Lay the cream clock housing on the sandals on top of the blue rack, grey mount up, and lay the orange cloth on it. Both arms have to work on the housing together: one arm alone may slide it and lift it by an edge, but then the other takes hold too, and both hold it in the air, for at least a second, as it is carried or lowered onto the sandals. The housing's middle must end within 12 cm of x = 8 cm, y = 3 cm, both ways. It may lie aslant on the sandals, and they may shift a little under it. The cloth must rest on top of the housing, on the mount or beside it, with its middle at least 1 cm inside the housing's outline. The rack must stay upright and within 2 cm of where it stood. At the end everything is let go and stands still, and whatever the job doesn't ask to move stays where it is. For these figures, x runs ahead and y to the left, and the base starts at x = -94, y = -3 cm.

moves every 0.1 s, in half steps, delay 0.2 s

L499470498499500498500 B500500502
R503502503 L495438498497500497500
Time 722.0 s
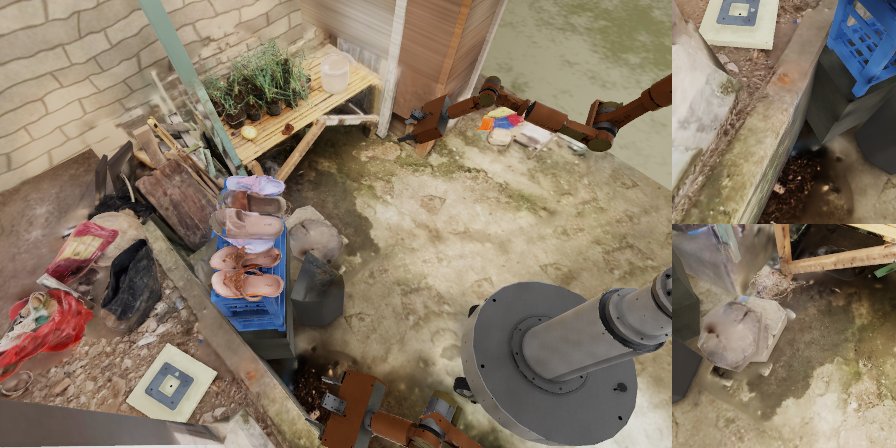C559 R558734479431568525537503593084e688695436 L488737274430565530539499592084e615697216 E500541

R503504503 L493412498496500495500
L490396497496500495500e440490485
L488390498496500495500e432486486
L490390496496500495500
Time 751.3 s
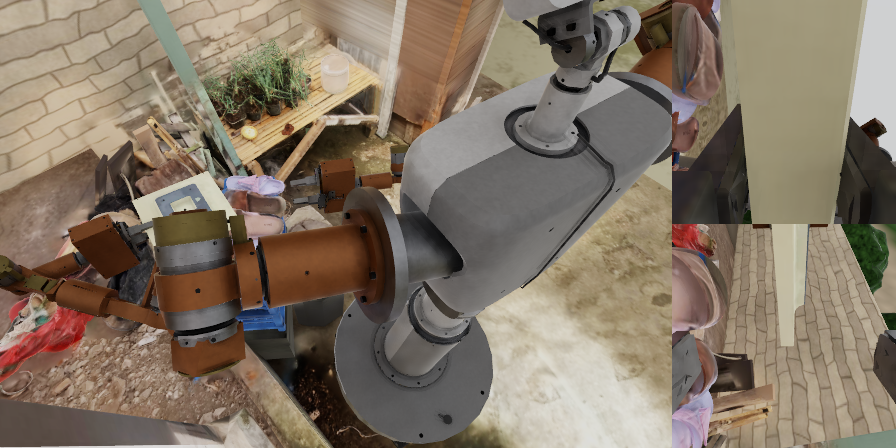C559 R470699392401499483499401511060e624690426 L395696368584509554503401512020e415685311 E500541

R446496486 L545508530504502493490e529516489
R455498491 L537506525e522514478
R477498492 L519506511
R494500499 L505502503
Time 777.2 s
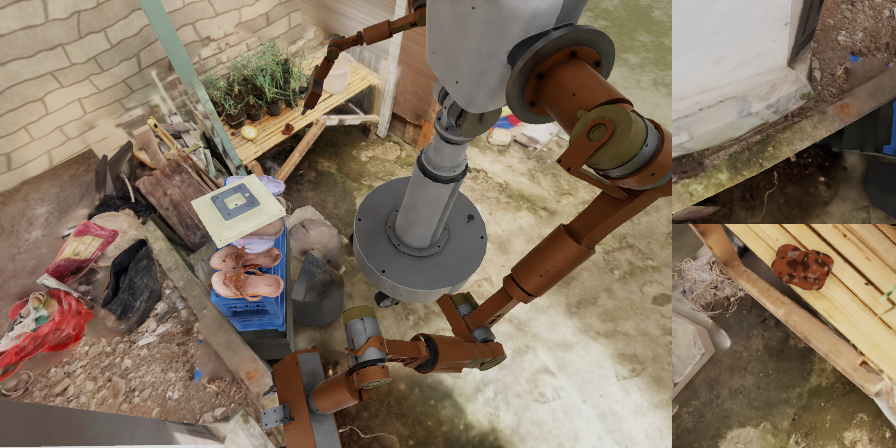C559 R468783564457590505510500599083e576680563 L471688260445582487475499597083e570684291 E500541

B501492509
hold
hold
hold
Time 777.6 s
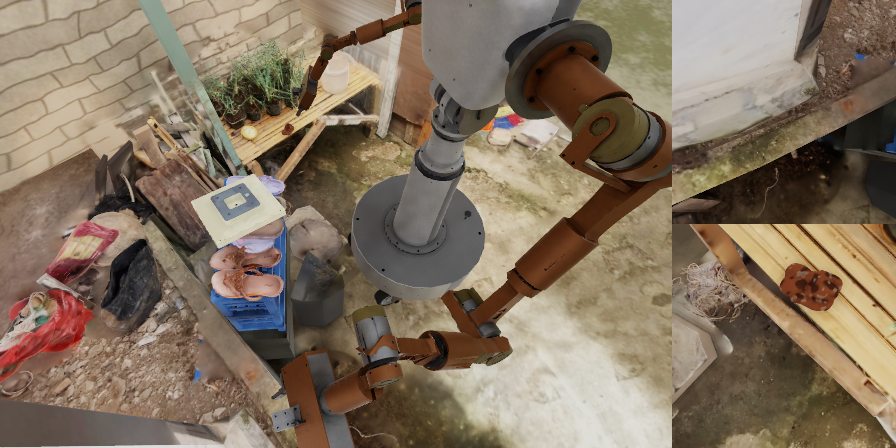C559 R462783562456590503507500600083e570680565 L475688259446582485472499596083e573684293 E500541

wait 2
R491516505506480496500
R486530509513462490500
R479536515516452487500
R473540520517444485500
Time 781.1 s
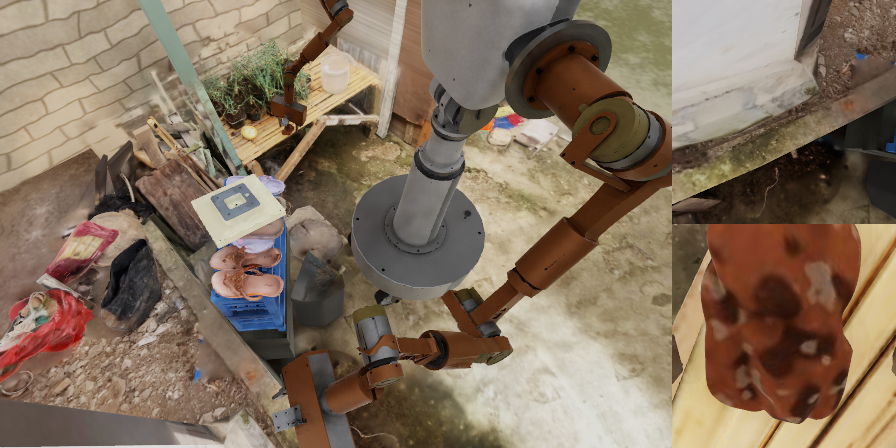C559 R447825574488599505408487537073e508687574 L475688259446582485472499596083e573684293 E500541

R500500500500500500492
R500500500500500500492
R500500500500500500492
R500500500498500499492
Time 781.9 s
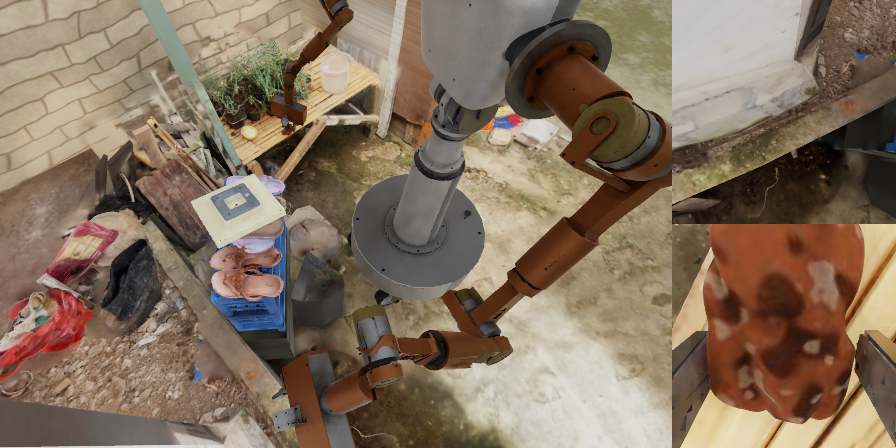C559 R447825574488599505408488537045e508687574 L475688259446582485472499596083e573684293 E500541

R500500500500500500492
R500500500500500500492
R500500500500500500492
R500500500500500500492
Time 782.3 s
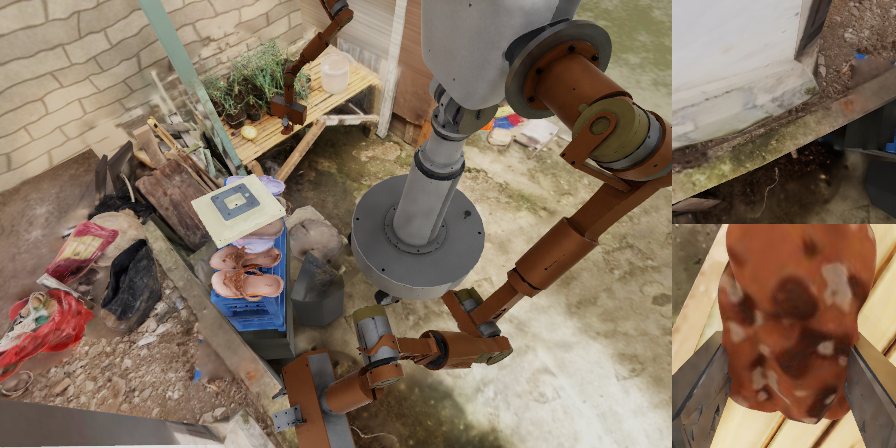C559 R447825574488599505408488537033e508687574 L475688259446582485472499596083e573684293 E500541

R500500500500500500492
R500500500500500500492
R500500500500500500495
R498500499500500500495
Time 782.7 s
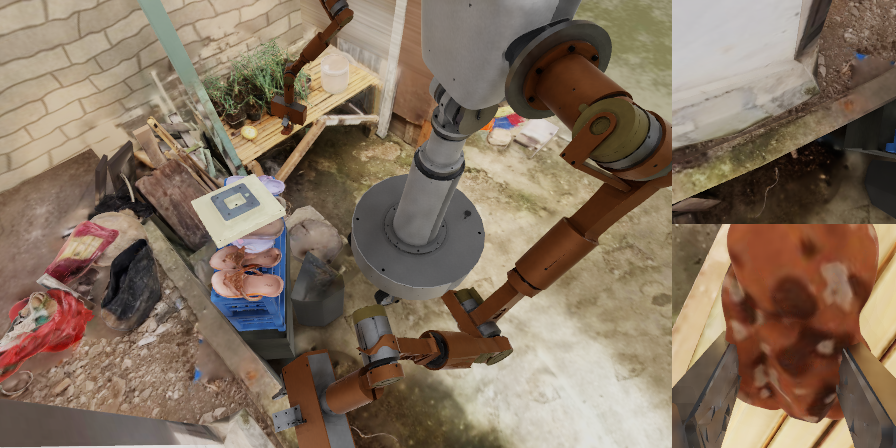C559 R447825574488599505408488537028e508687574 L475688259446582485472499596083e573684293 E500541

R500500500500500500506
hold
R503480499
R505458498
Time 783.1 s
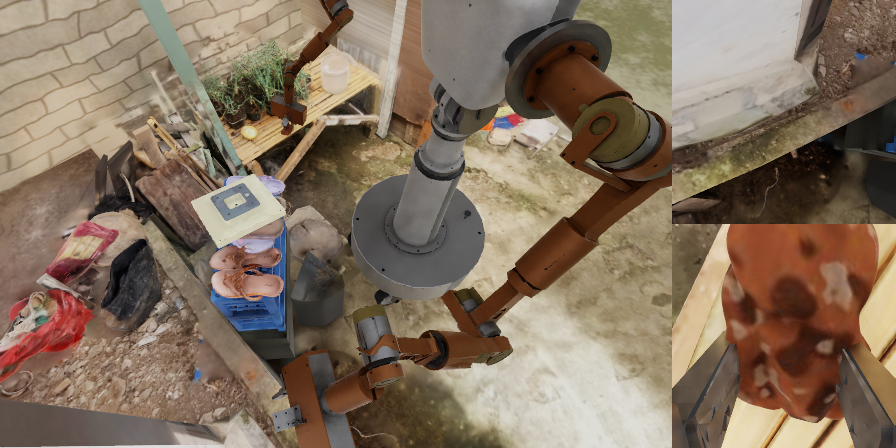C559 R447825574488599505408488537028e508686575 L475688259446582485472499596083e573684293 E500541

R510442497
R516434498
R520436497
R520442497
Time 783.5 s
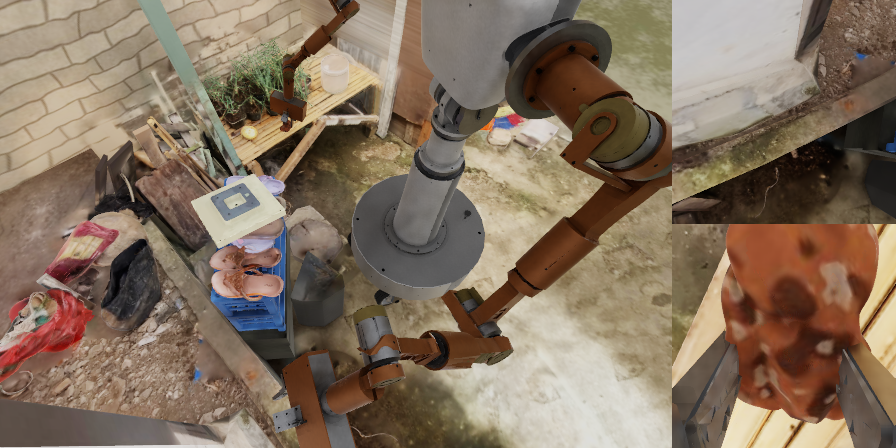C559 R447817571488599504408487537028e513684581 L475688259446582484472499596083e573684293 E500541

R517448494
R516456498
R509478499
R503494499
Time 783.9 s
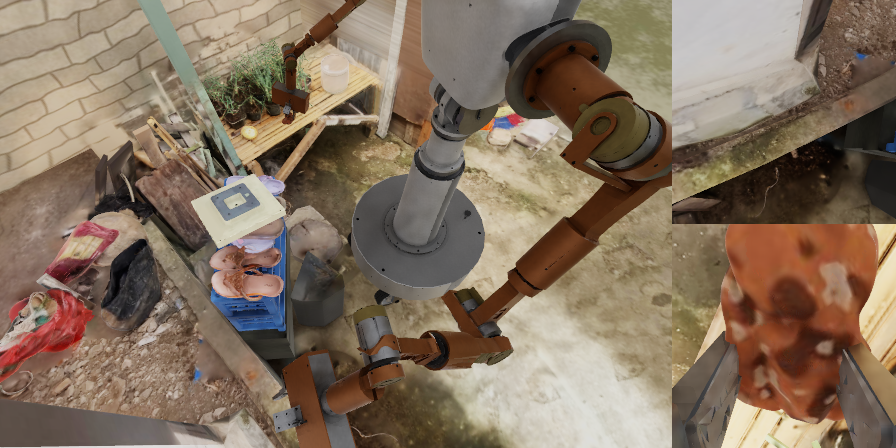C559 R451804570488599504408488537028e521679590 L475688259446582484472499596083e573684293 E500541

hold
hold
hold
hold
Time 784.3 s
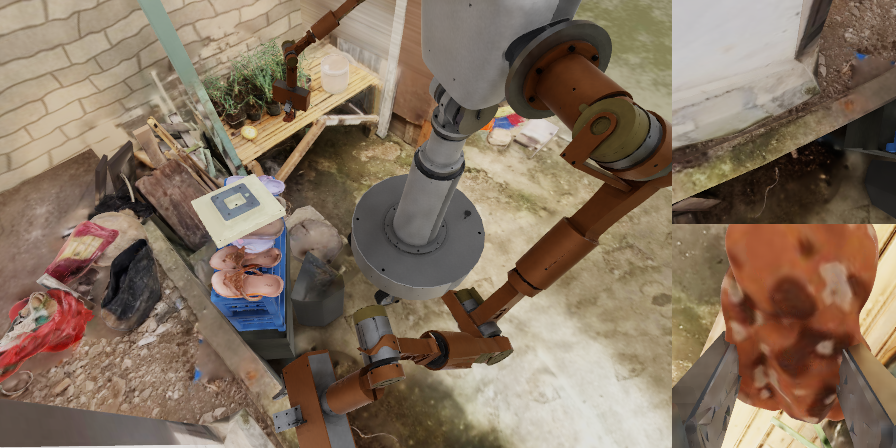C559 R452802570488599504408488537028e523677592 L475688259446582484472499596083e573684293 E500541

R513478490
R524456477
R533438453498502499500
R537426437496504499500
R529432419496506499500
R525440404494508498500
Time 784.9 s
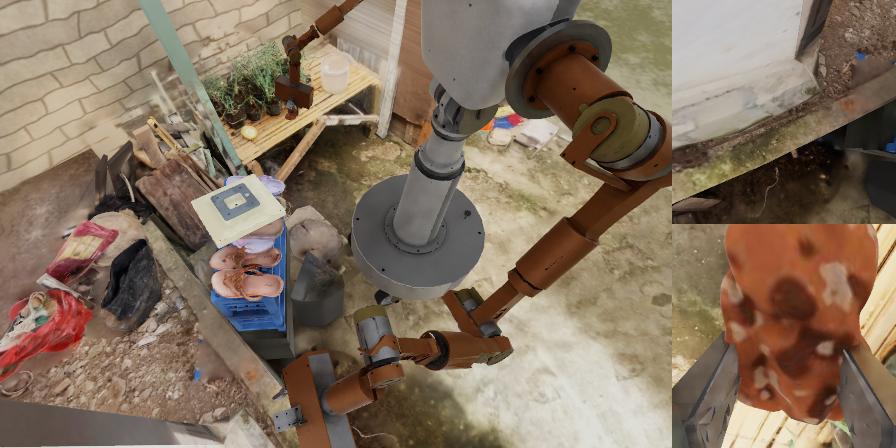C559 R456793565488599504408488538028e528675595 L476688259446582484472499596083e573684293 E500541

R517446395492508499500
R515448394492508499500
R514446392492508499500
R514446392492508499500
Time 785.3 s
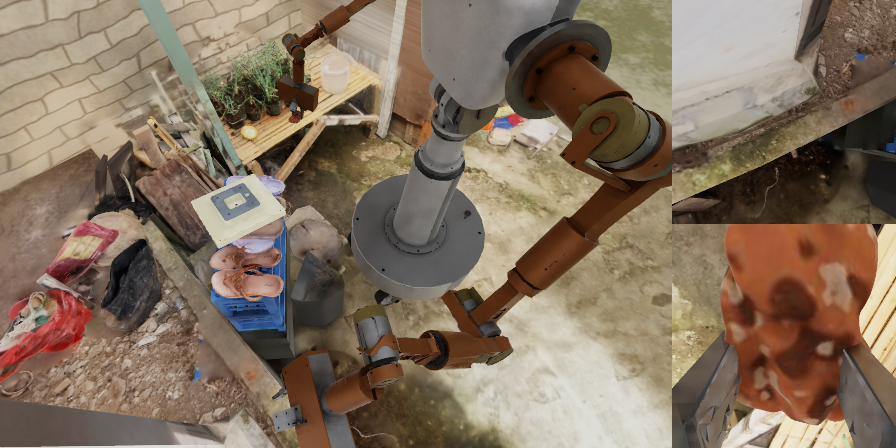C559 R463778543490600500411492545028e533677591 L475688259446582485472499596083e573684293 E500541

R514448392492510499500
R514446394493510497500
R508442391493508497500
R505440394492508499500
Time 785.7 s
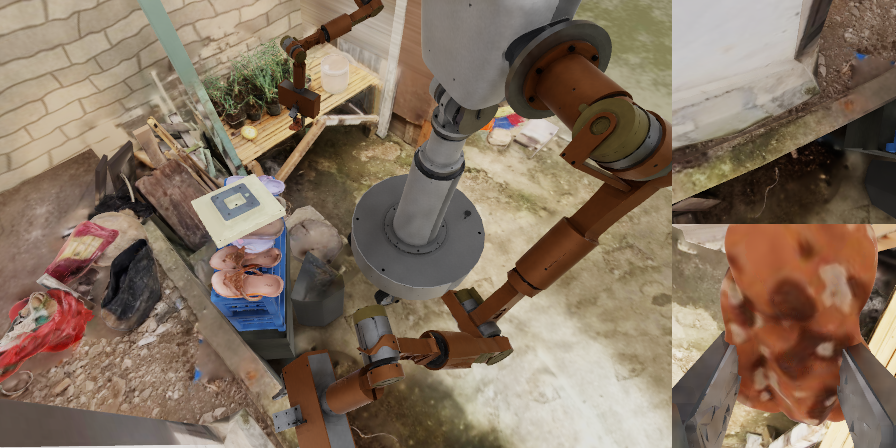C559 R466766520491599495415495552028e534684580 L475688259446582485472499596083e573684293 E500541

R500436395494508500500
R493434396494506498500
R489430397494506498500
R485428402496508500500
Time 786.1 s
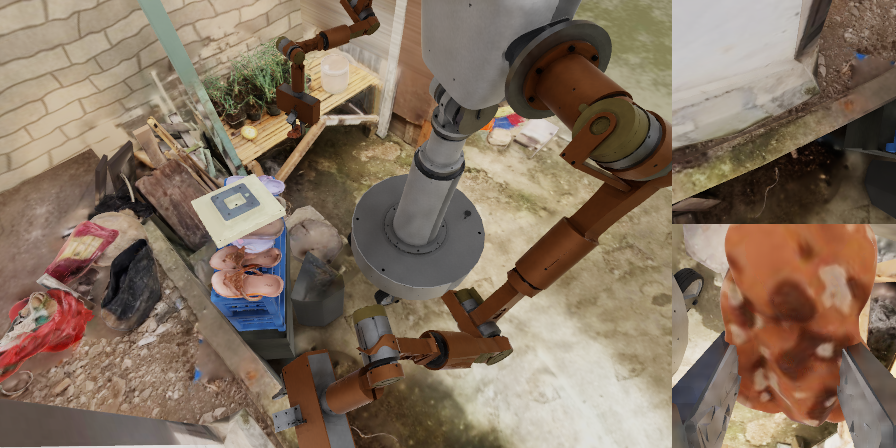C559 R467753498492599491418499557028e529691565 L475688259446582485472499596083e573684293 E500541

R479426406496506500500
R476422407498504499500
R472420407499506497500
R467418408498506499500
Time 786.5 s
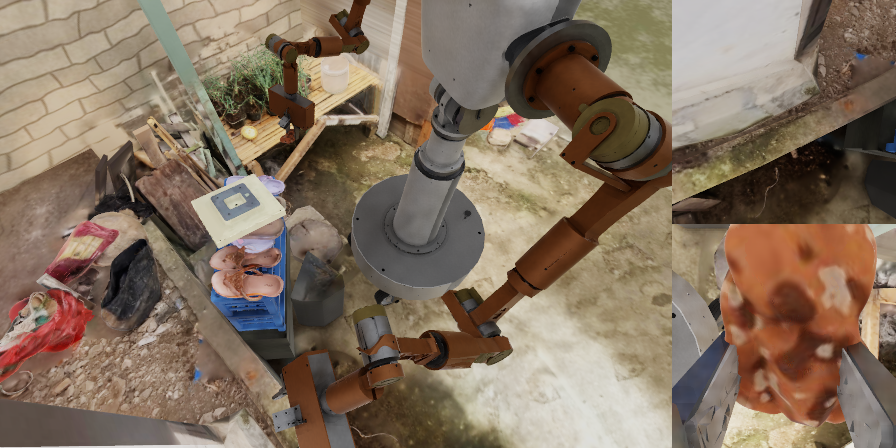C559 R464740480493599488421501561028e521696548 L475688259446582485472499596083e573684293 E500541

R471420409498504499500
R471420409498504499500
R468424406498506499500
R467428403498504499500
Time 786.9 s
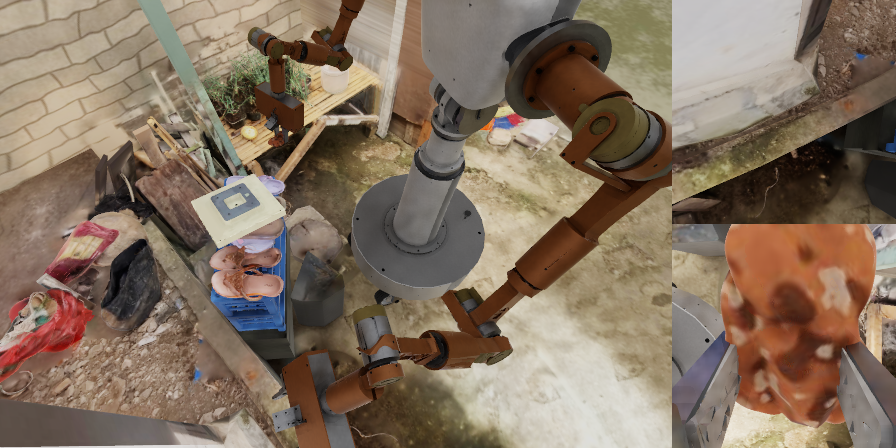C559 R457720459494599488424503565028e504695523 L475688259446582485472499596083e573684293 E500541

R462438399498504499500e430456409
R456446397498506499500e433450414
R453458396498506499500
R451468393499504497500
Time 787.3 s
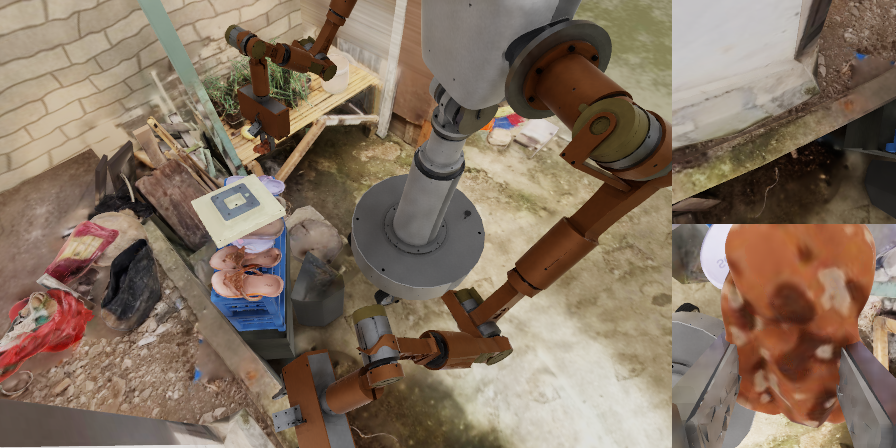C559 R450707438494599488427504569028e491687502 L475688259446582485472499596083e573684293 E500541

R455480401499504497500
R455486405498504499500
R459490413498504499500e459446450
R463490423e461446457
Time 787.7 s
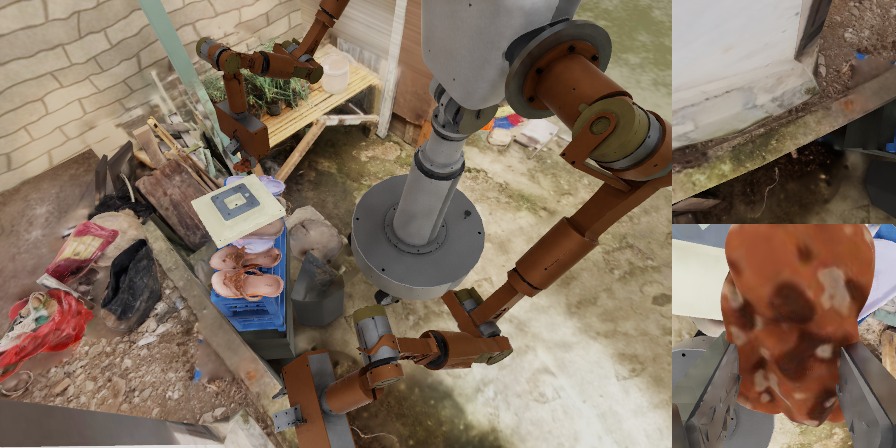C559 R440701416495599487430506571028e481675485 L475688259446582485472499596083e573684293 E500541

R469504436500502500500
R474520447
R484530464
R491536479
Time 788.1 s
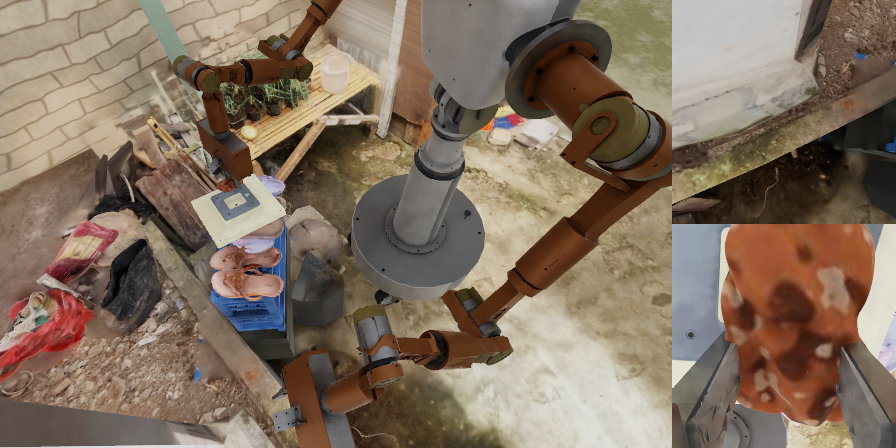C559 R432702401495599487432507573028e475666476 L475688259446582485472499596083e573684293 E500541

R496532488
R498524493
R499514497e493500506
R498504499e491500507
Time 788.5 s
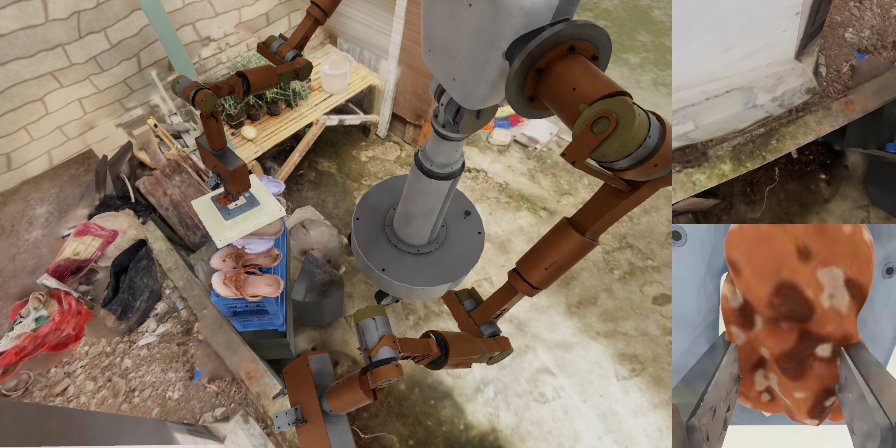C559 R430709396496599487432507573028e475664474 L475688259446582484472499596083e573684293 E500541

hold
hold
hold
hold
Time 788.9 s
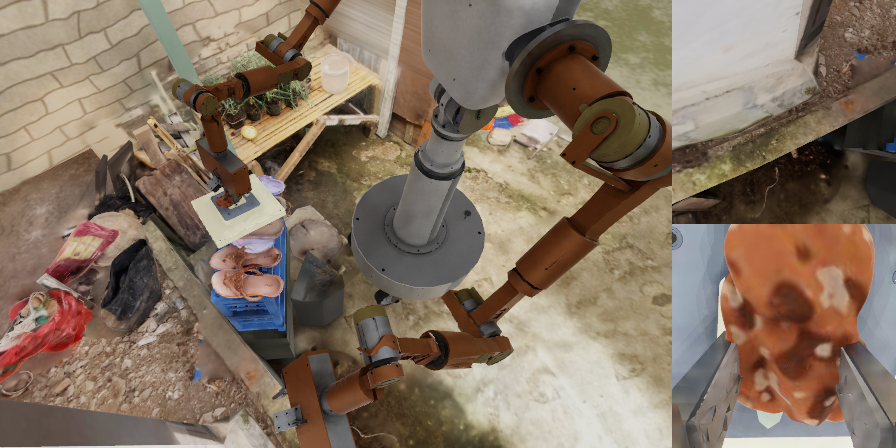C559 R431710396496599487432507573028e474664474 L475688259446582484472499596083e573684293 E500541

R500500500498502499540
R503500499498502499540
R500500500500500500525
hold
hold
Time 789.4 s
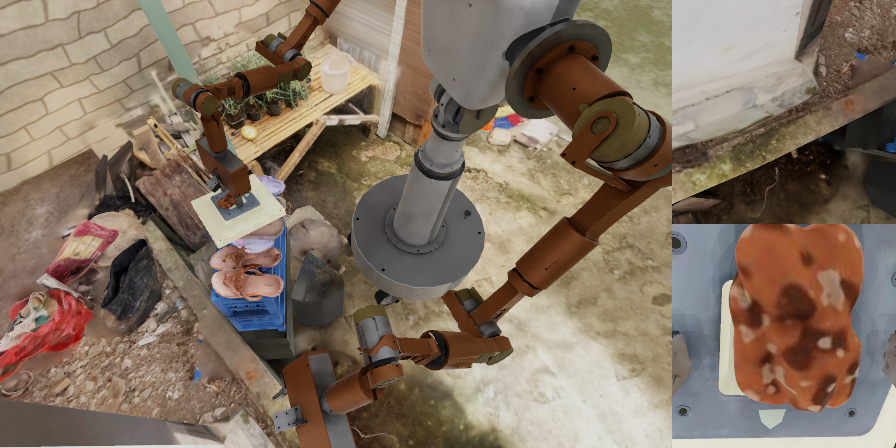C559 R430710396496599486432507573069e474664474 L475688259446582484472499596083e573684293 E500541

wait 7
R501476503
R502454505
R512434513
R522422520
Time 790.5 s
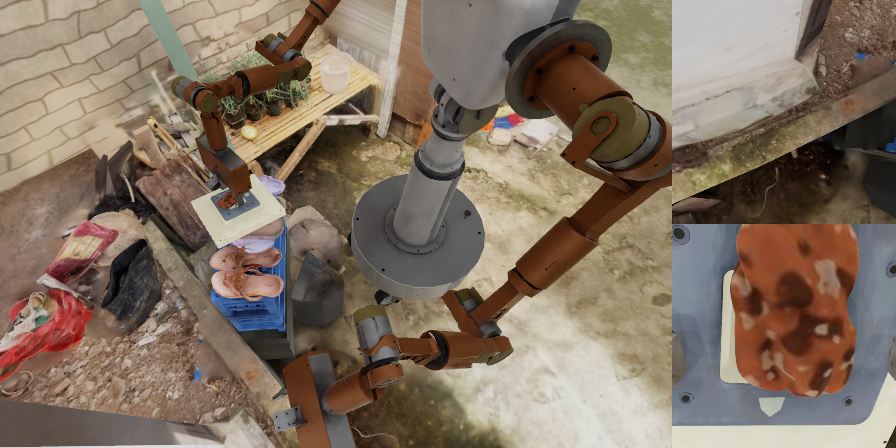C559 R431708396496599487432507573071e474664474 L475688259446582484472499596083e573684293 E500541

R534432522
R544446526
R542456525
R539462522
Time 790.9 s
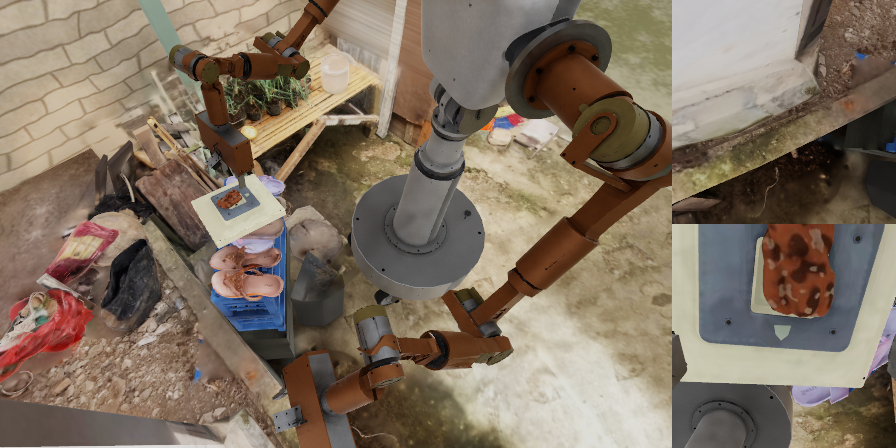C559 R436691401495599486432507573071e473663474 L475688259446582484472499596083e573684293 E500541

R531468519e495502507
R528472515e491500505
R513484510
R502496501
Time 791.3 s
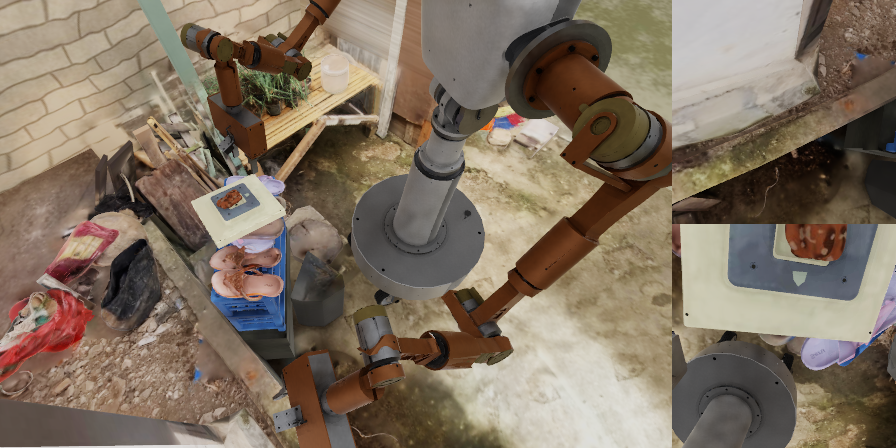C559 R444683405496599486432507573071e474664474 L476688259446582484472499596083e573684293 E500541

R500500500
hold
hold
hold
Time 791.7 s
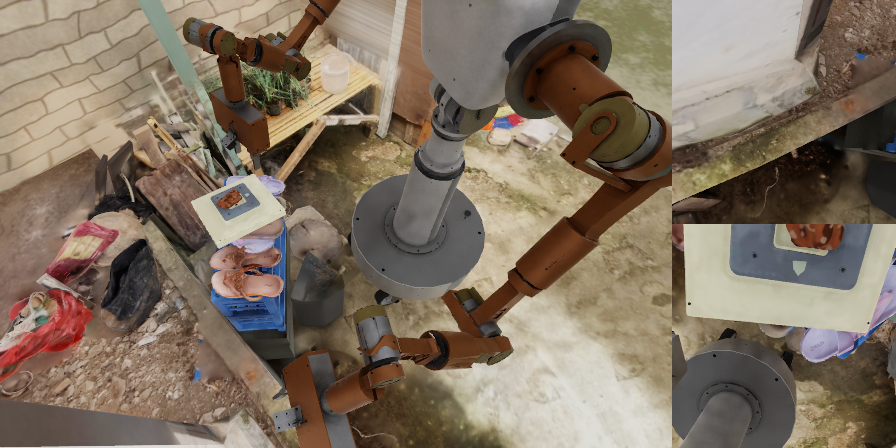C559 R446682406496599486432507573071e474664475 L476688259446582484472499596083e573684293 E500541

hold
hold
hold
hold
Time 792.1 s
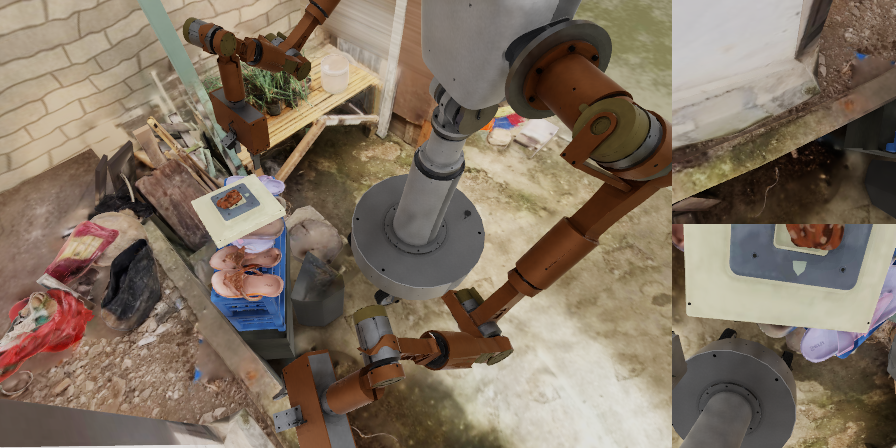C559 R446682406496599486432507573071e474664475 L476688259446582484472499596083e573684293 E500541

hold
hold
hold
hold
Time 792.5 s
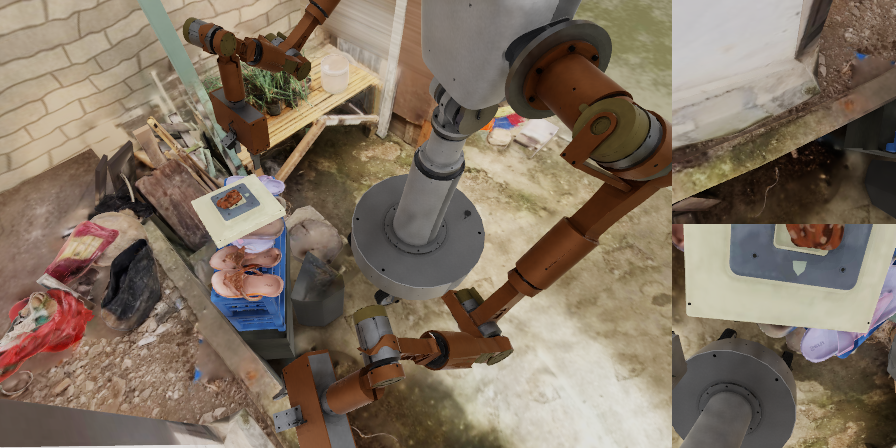C559 R446682406496599486432507573071e474664475 L476688259446582484472499596083e573684293 E500541

hold
hold
hold
hold
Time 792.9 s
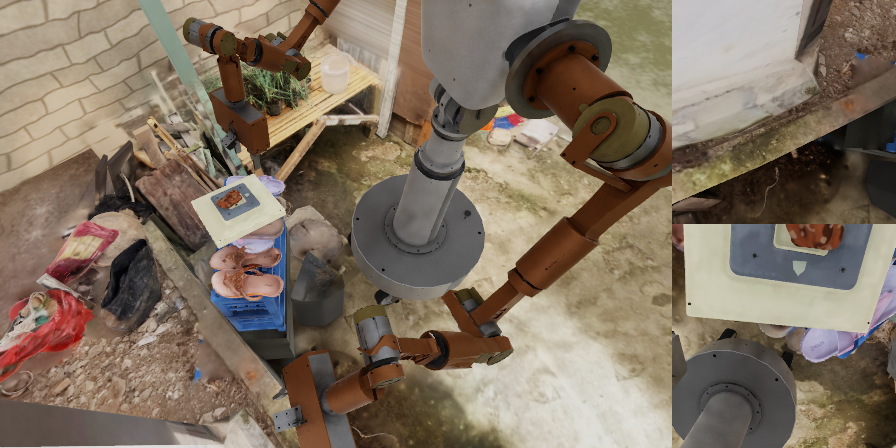C559 R446682406496599486432507573071e474664475 L476688259446582484472499596083e573684293 E500541

done
